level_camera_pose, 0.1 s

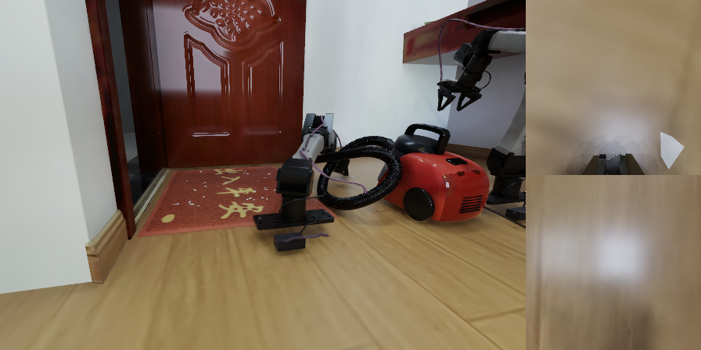R 736 -13 1032, -11 89 45, 97 0 25, 90. L 398 290 1193, 64 68 36, 53 -5 -85, 5. Camera 306, 0 24 97, 100 0 0
R684497508489589545597500525090 L600573548564568536553495415005

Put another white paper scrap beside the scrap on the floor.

L602570550566563540553499415003
